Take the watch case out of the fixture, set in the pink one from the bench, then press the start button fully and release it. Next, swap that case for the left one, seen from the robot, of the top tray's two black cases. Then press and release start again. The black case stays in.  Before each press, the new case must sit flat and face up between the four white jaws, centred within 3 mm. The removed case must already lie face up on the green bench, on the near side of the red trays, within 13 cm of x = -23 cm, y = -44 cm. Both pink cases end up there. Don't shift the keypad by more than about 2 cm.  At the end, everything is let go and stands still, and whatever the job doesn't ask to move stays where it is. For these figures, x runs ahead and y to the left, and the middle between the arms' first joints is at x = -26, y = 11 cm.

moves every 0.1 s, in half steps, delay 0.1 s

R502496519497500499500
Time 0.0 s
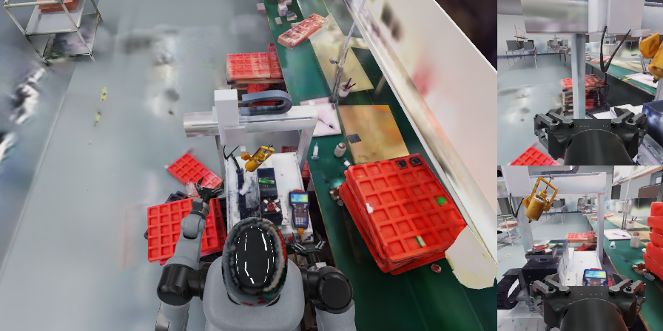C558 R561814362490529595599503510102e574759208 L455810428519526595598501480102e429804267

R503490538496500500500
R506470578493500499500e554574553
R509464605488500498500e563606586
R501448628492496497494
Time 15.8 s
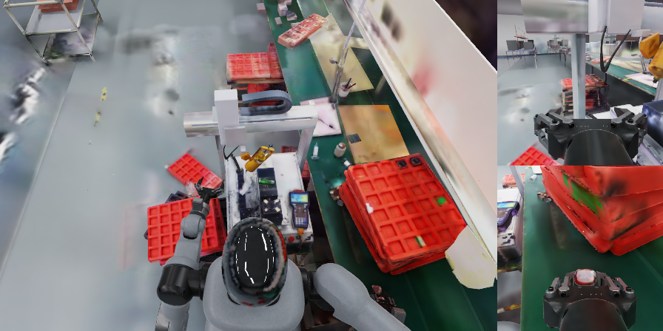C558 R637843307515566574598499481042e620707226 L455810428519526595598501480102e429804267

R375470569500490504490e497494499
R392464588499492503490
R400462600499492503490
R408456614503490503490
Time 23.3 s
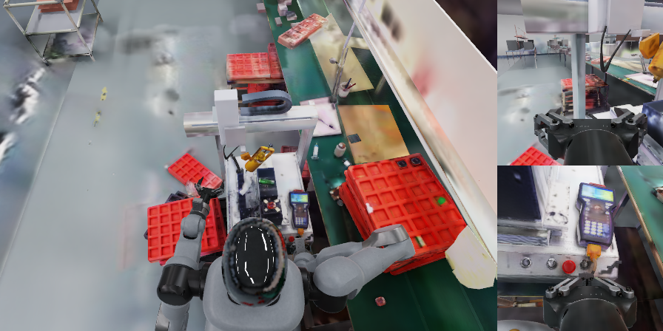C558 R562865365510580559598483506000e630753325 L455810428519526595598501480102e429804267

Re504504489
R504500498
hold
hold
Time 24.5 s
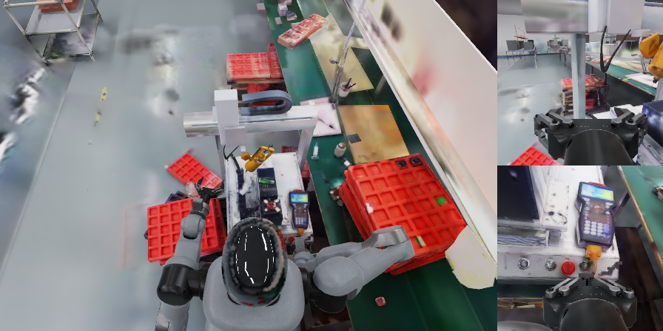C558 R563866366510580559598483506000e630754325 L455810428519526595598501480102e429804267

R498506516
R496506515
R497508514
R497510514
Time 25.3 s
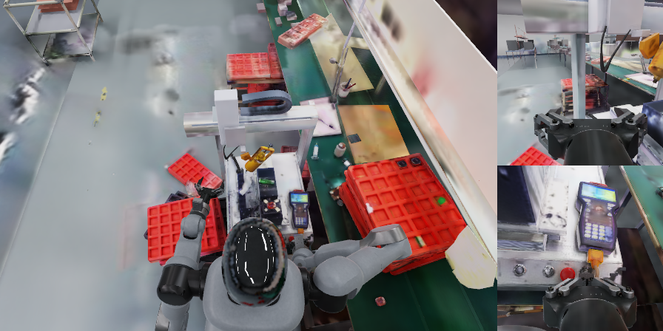C558 R562869370510580559598483506000e629755327 L455810428519526595598501480102e429804267

R499506503
R499506503
R499506503
R499506503
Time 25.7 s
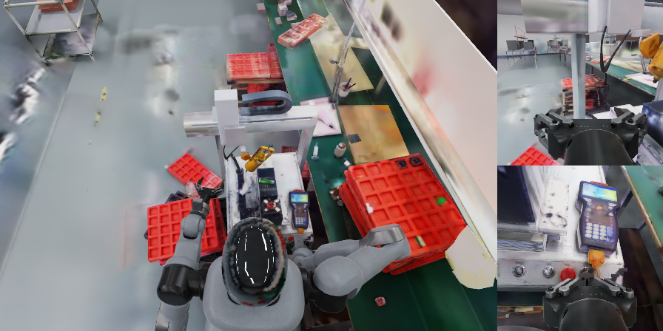C558 R562870371510580559598483506000e628755327 L455810428519526595598501480102e429804267

R500500500
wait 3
R500486491
R501470482
R499442472496500502514
R495422467493498503507
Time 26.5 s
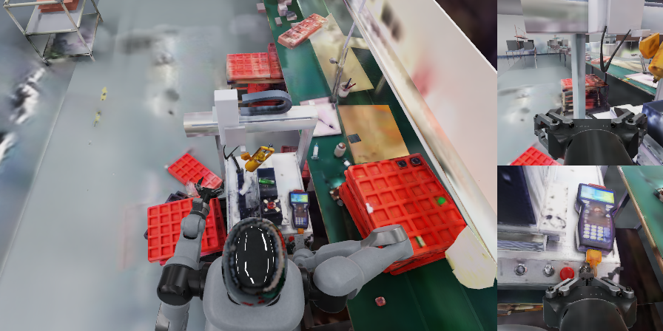C558 R563865369510580559598483506001e630753325 L455810428519526595598501480102e429804267

R490408482492498506510
R487404495491498508505e539448450
R483388521494498511515e537446445
R482378534494498511512
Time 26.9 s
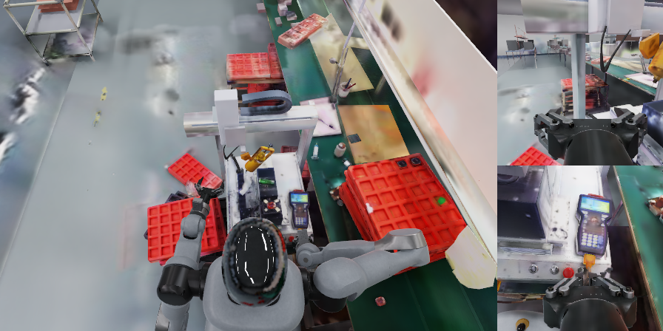C558 R562848365507585553599487509013e637742318 L455810428519526595598501480102e429804267

R477372547498496510519
R477372553500496511513
R469376555498496512519e508470488
R462380558500498509513e498480510
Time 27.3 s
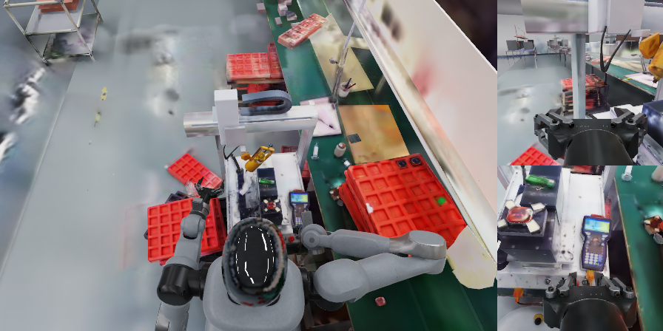C558 R558824372499588547599495511034e641732312 L455810428519526595598501480102e429804267

R440396557503500507518
R420414552505500507512
R406446541504500505518
R401468532505502502513
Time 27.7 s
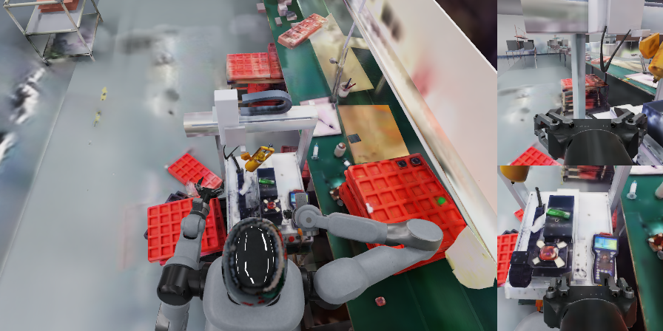C558 R545806381496588547599499510055e636730323 L455810428519526595598501480102e429804267

R410486519503500501508
R424490516503500501500
R448494512e449470564
R462496508e460456548
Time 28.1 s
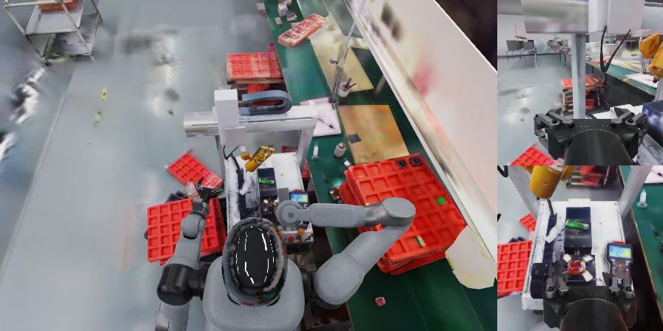C558 R529803385495587549600500509066e624731343 L455810428519526595598501480102e429804267

R486498508
R494500502
hold
hold
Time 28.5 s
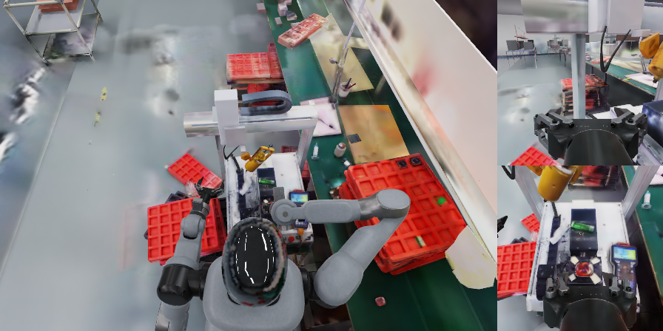C558 R526802386496587550600500509066e620726348 L455810428519526595598501480102e429804267

hold
R497512508500502500490
R498524516500502500490
R498534520500500500493e490486511
R499538522e488480512
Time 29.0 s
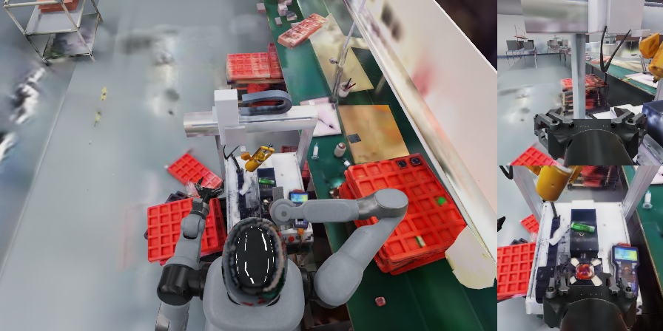C558 R525805388495587550600501508057e619726348 L455810428519526595598501480102e429804267

R502532519
R503530512
R500524504
R500520500e489484509
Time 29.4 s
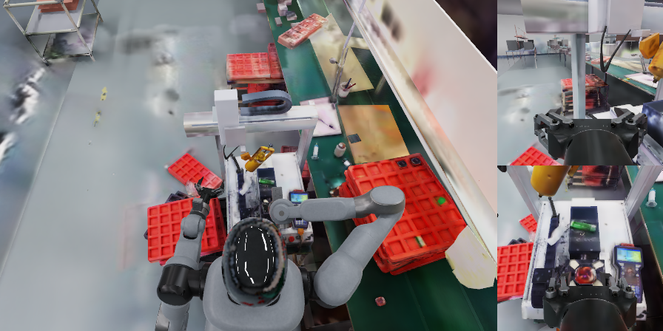C558 R525811391496586550600500508056e617725350 L455810428519526595598501480102e429804267

R499512498500500500467e491480508
R503502501501500497467
R501500502500500500477
R499500503500500500482
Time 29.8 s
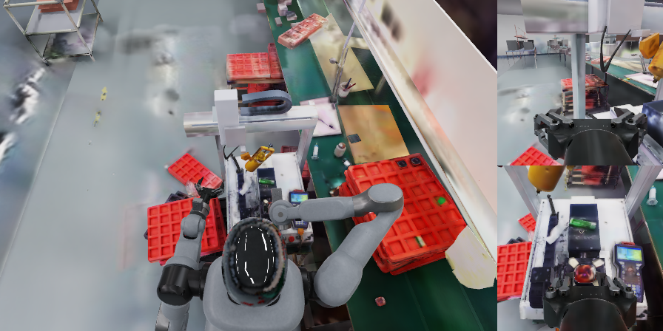C558 R525813391496586550600500508042e616723351 L455810428519526595598501480102e429804267

R501500502500500500482
R501500502500500500482
R500482500
R502464499
R522458495500502500490
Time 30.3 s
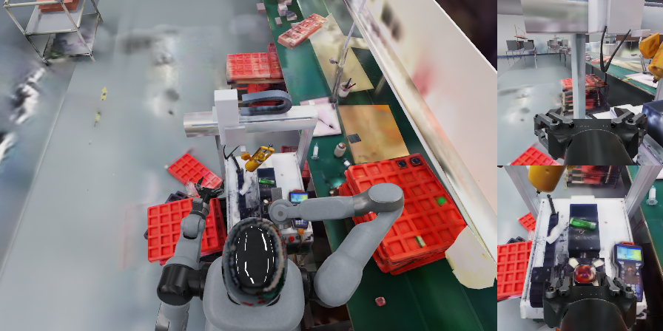C558 R526811391496587550600500508042e617722350 L455810428519526595598501480102e429804267

R545466487e539462459
R581484476498504501490e569472422
R609498466496506500490
R624514455494510501490
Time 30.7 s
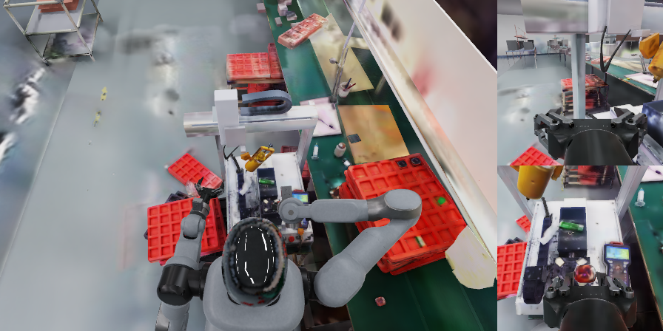C558 R538806388497587549600500506042e627717339 L455810428519526595598501480102e429804267

R623520453496510500490
R620534446496510500490
R614542442496510502490e551536327
R608556431494510502490e534534326
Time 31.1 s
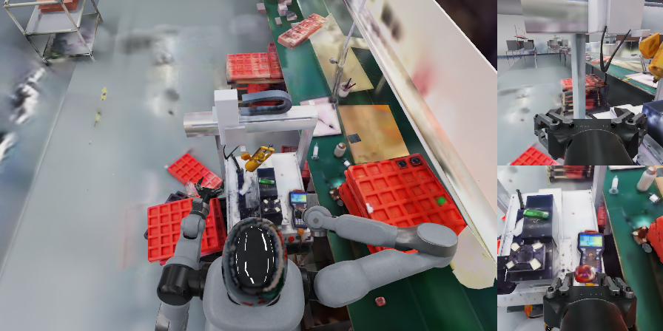C558 R563811379500588547600500501042e642719308 L455810428519526595598501480102e429804267

R603564425496510500490
R597564417496508500490
R591562408496508502490
R587552399498512501490
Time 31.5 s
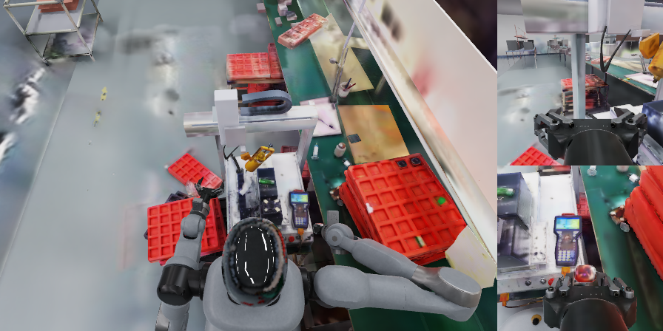C558 R583823366502589546600500496042e644722275 L455810428519526595598501480102e429804267

R585546389496512502490
R573538381498510501490e446432375
R571534378499512498490e443412403
R566534371497512499490
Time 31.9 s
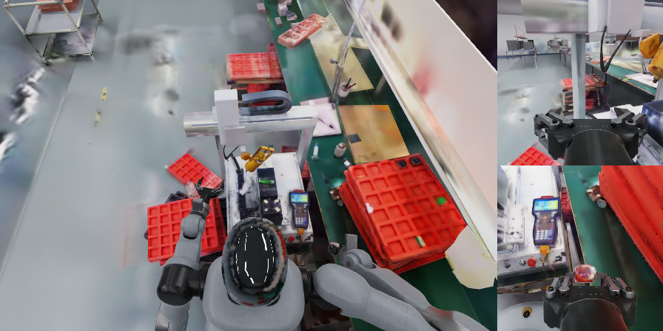C558 R599831345504588547599500490042e635714246 L455810428519526595598501480102e429804267

R565532369500514500490
R565532369499514498490
R563532368499514498490e462430482
R557532379499512498490e478444501
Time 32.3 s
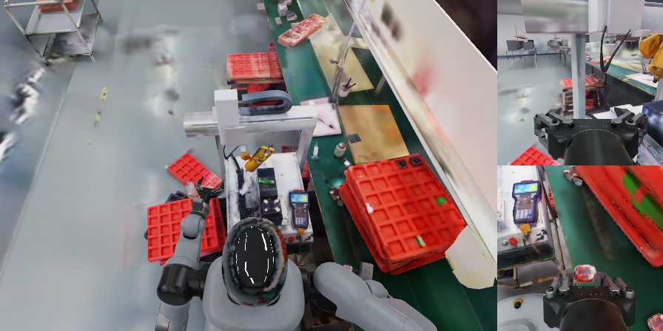C558 R611836321508587549598501482042e624700232 L455810428519526595598501480102e429804267

R552536384497510499490
R542538406499508498490
R538542418499508498490
R523544448e521522513
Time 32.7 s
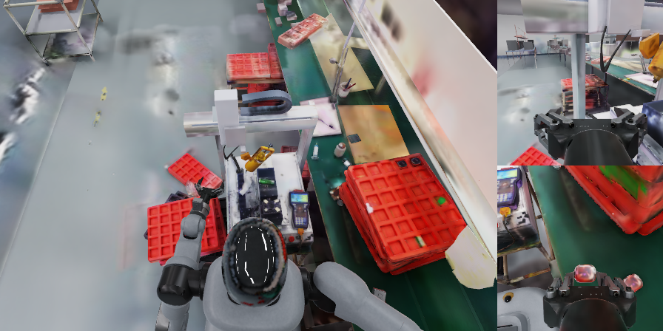C558 R620843301512586549597500475042e621694232 L455810428519526595598501480102e429804267

R516548467e531532521
R503538488
R502530495
R501514502
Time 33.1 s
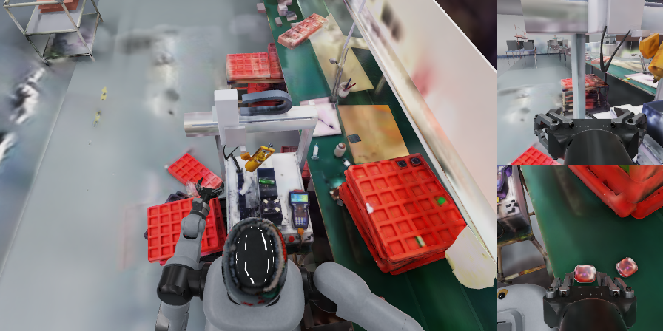C558 R623851295513587548597500474042e625699234 L455810428519526595598501480102e429804267

R500504500
hold
hold
R500500500500500500515
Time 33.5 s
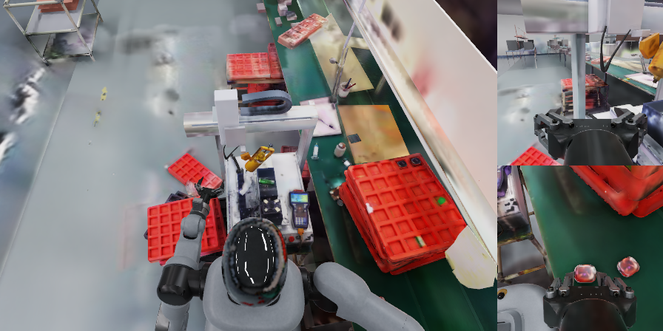C558 R623852295513586549597500474042e626701235 L455810428519526595598501480102e429804267

R500500500500500500515
R500500500500500500512
hold
hold
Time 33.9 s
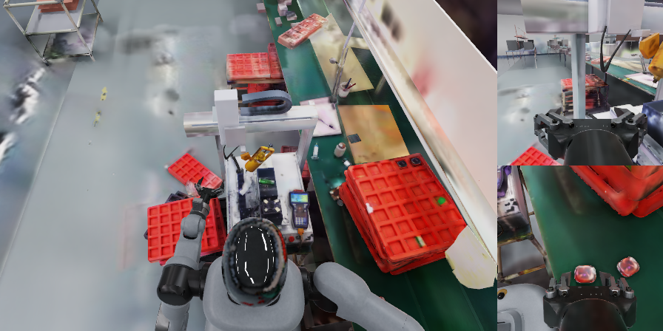C558 R623852295513586549597500474056e626700234 L455810428519526595598501480102e429804267

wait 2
R499482498
R498462496
R502424499500502500500
R505396502
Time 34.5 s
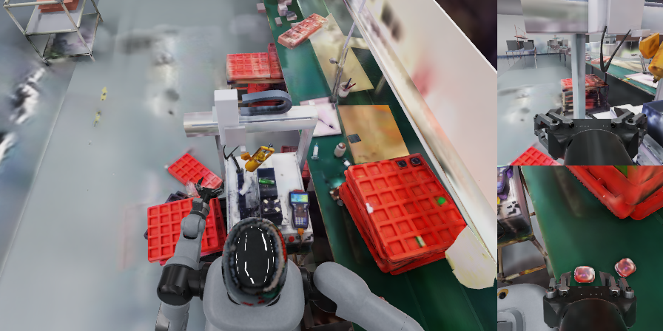C558 R623847295513587548597500474056e622694234 L455810428519526595598501480102e429804267

R513376510504504498500
R517368514504504498500e417372521
R520364515503504497500e409372537
R518366516501502497500
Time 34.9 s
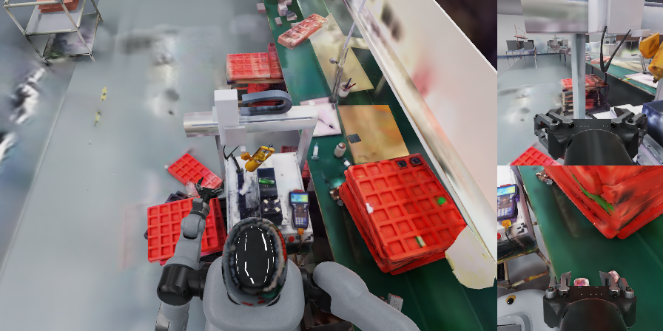C558 R626822296514585550596501471056e606672234 L455810428519526595598501480102e429804267

R522368525501504497500
R526370535502504495500
R526380554503502497500
R527388567503504497500e420440561
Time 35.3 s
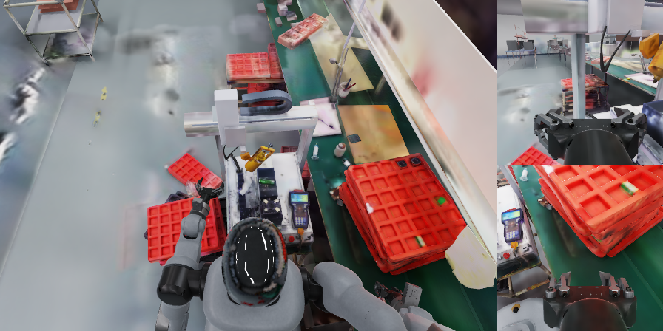C558 R630796303517584551594501467056e584652241 L455810428519526595598501480102e429804267

R528400586502502495500e445452563
R527414593500502496500
R527428608503502497500
R530438615
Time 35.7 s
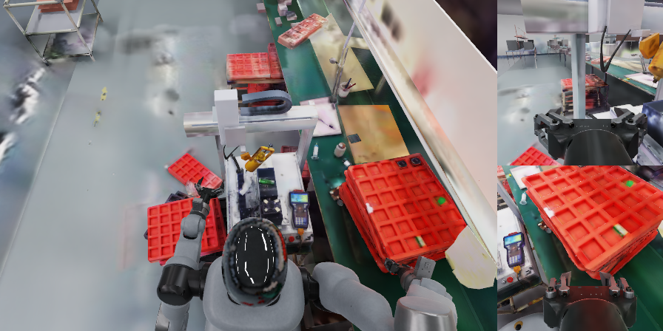C558 R636776321520583552593501462056e574644251 L455810428519526595598501480102e429804267

R529452623503500497500
R531460626503502497500
R529470627501502497500e565504539
R534474629501502497500e572508545
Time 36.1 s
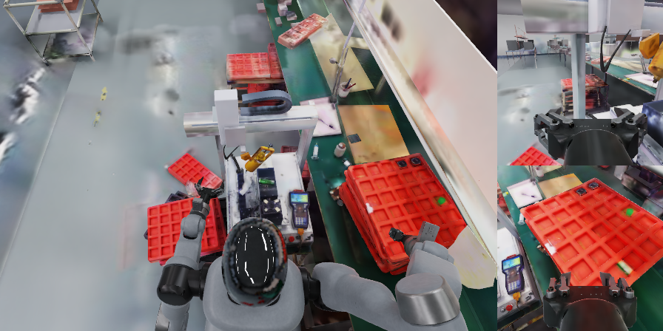C558 R643766345524581553591500459056e580642260 L455810428519526595598501480102e429804267

R536480633504500498500
R541488630503500497500
R545498629502502499500
R547506628502502499500
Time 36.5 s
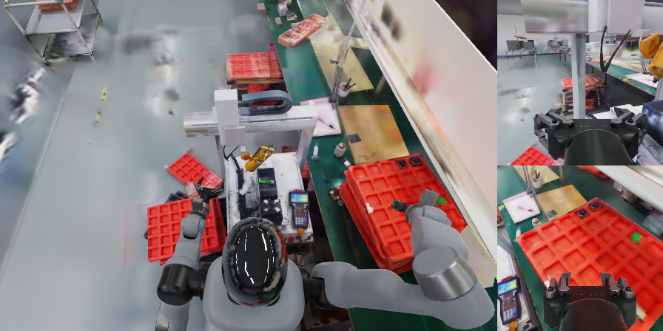C558 R651763371526580554590500457056e595645273 L455810428519526595598501480102e429804267

R552516626502504499500
R555524622e584554579
R560534618501502497500e586566574
R561538620
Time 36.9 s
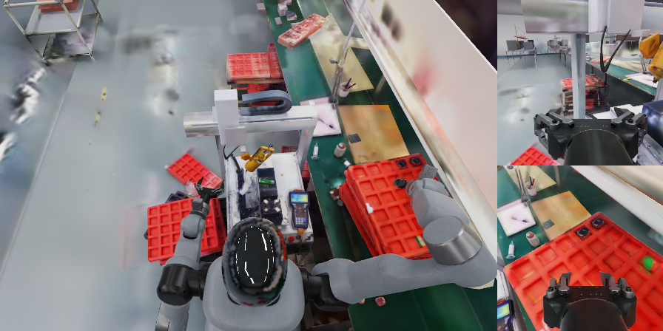C558 R662767396528579554589500455056e610653290 L455810428519526595598501480102e429804267

R556540609500502500500
R557538602500504500500e551572578
R548530586e543568560
R539526570
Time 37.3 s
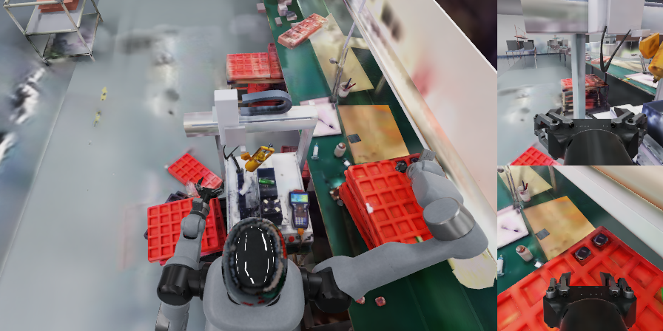C558 R673775417529579554589500453056e621665307 L455810428519526595598501480102e429804267

R528516549502502499500
R521512532
R509506516
R502502506e508510499
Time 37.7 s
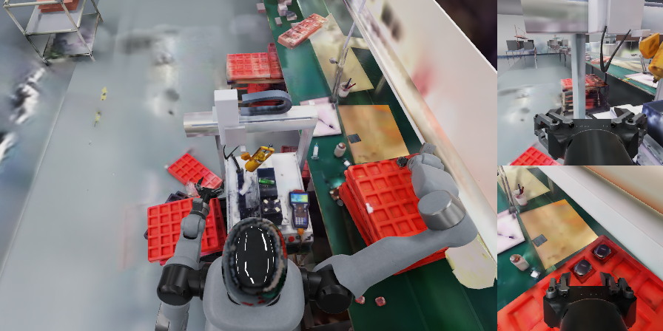C558 R678778426530579554588500453056e624673314 L455810428519526595598501480102e429804267

Re508506494
hold
hold
hold
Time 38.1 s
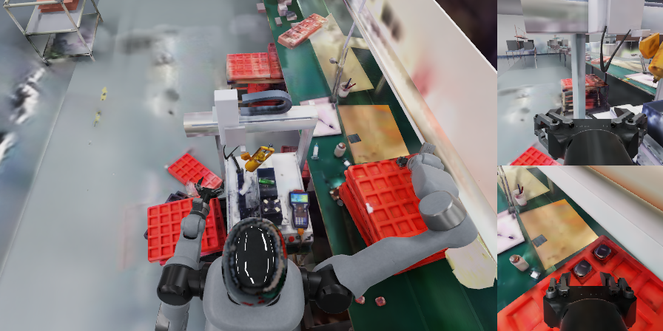C558 R678779427529579554588500452056e625674315 L455810428519526595598501480102e429804267

R504508514500500500491
R507520527500500500491
R509532531500500500494
R511534530
R508528523e511532519
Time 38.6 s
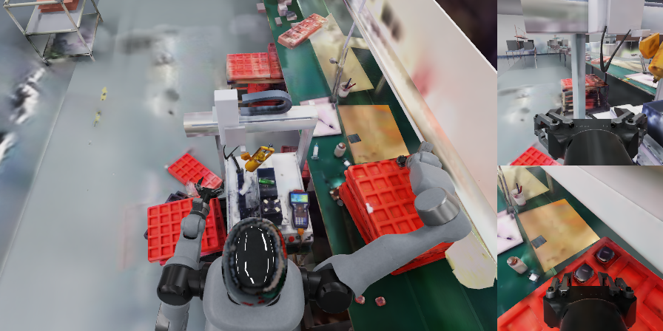C558 R680783431529579554588500452048e625678319 L455810428519526595598501480102e429804267

R505520515e510526509
R502518506
R503518501
R500516500
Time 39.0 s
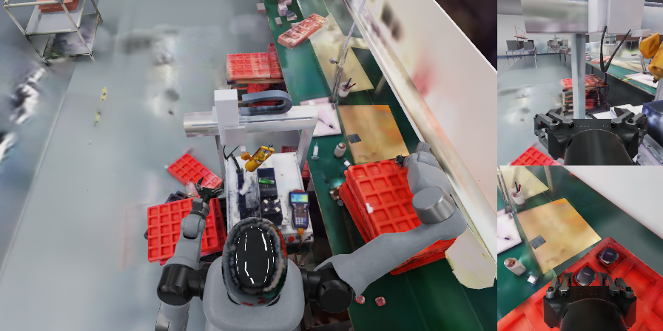C558 R681787434530578554588500452048e627682322 L455810428519526595598501480102e429804267

R500514500
R500510500
R500510500
R498506501500500500476e508510494
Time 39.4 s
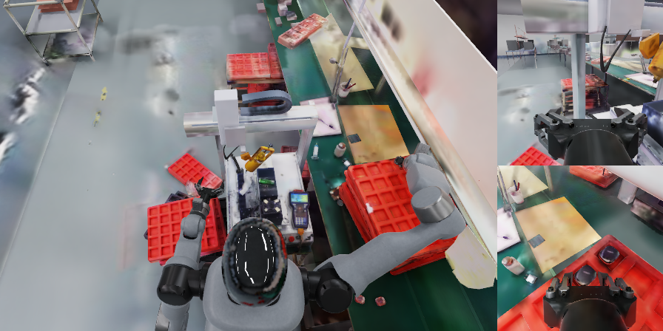C558 R681789434530578554588500452048e627683323 L455810428519526595598501480102e429804267

R497504499500500500476e508508492
R497504499499502503481
R497504499499500503481
R497504499500500500481
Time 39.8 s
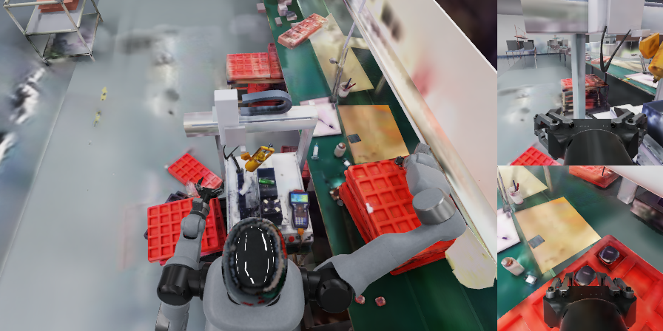C558 R681789434530578554588500452043e628684322 L455810428519526595598501480102e429804267

R499504498
R498504496
R498504496
R498504496
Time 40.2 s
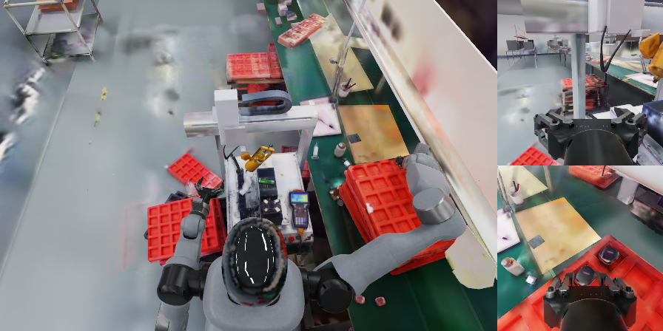C558 R681789434530578555588500452043e628683322 L455810428519526595598501480102e429804267

R499504498
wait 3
R499484498
R499466498
R485452500500498500490
R470446502
R429450492504492498490
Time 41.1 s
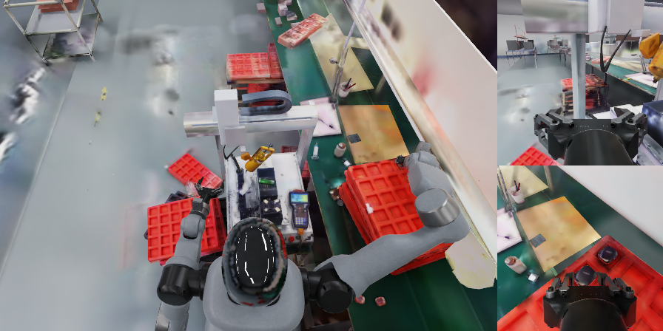C558 R679785433529579553588500452043e627680319 L455810428519526595598501480102e429804267

R396456482504488498490
R371466475502484499490
R364468474502484499490e500470439
R362472473504484498490e502480440
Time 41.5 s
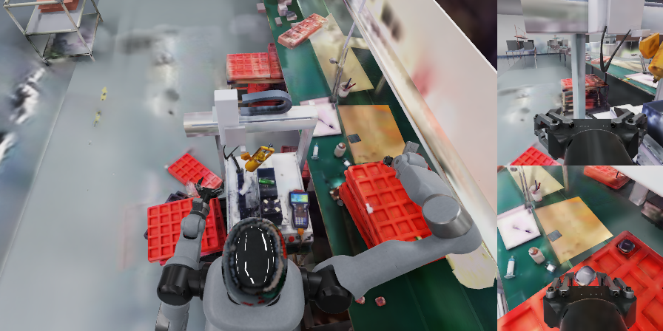C558 R659778428526579556591499459043e626672309 L455810428519526595598501480102e429804267

R358474474504484500490
R359478472503484501490
R362476473504484498490
R362480473504484498490e501494471
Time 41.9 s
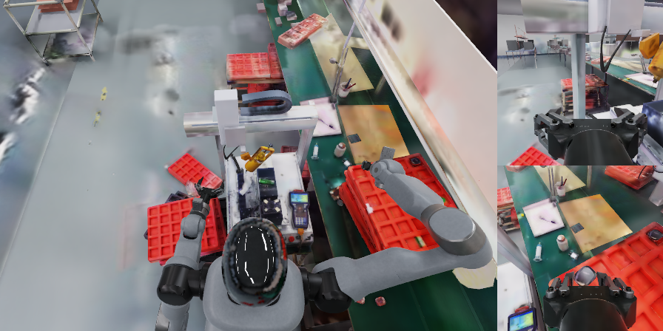C558 R631775421520578559595500468043e625668300 L455810428519526595598501480102e429804267

R359484472502484499490e506502480
R359496472503484501490
R361504471503482501490
R367524466500482500490
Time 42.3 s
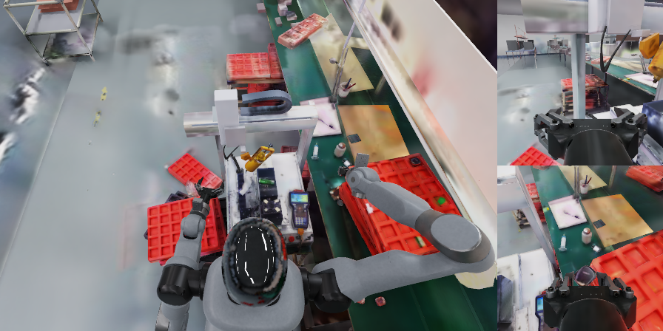C558 R603774414513577562598500479043e625667299 L455810428519526595598501480102e429804267

R373538468497484499490e498512546
R373546464497484499490e500520561
R369544465501482502490
R370546463500482500490
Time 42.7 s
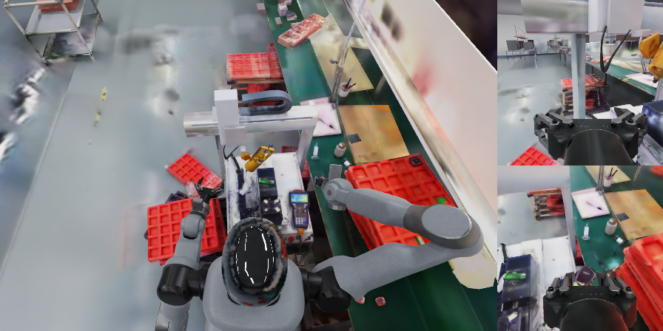C558 R578782407507578562599500489043e623669309 L455810428519526595598501480102e429804267

R371546464499482498490
R371546464497482499490e462526604
R373546464497482499490e458540605
R379546467501482502490
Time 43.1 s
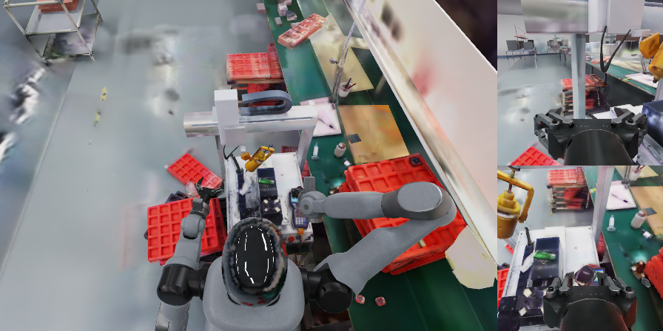C558 R553792400500579562600500500043e615671328 L455810428519526595598501480102e429804267

R389546470500484500490
R410546474499488498490
R420544482500488500490e448552577
R444544492500492500490e466556558
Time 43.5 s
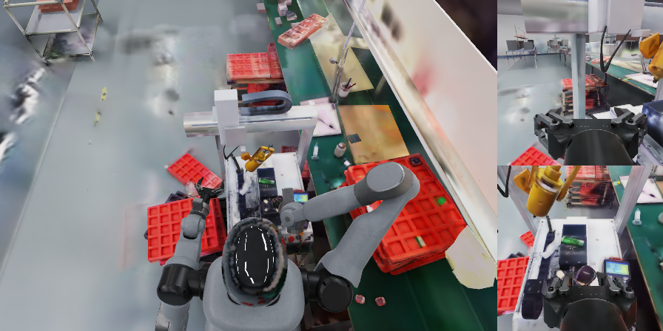C558 R532802393494579561599500510043e602678347 L455810428519526595598501480102e429804267

R459542496501496502490
R477532503
R492526506
R500512509
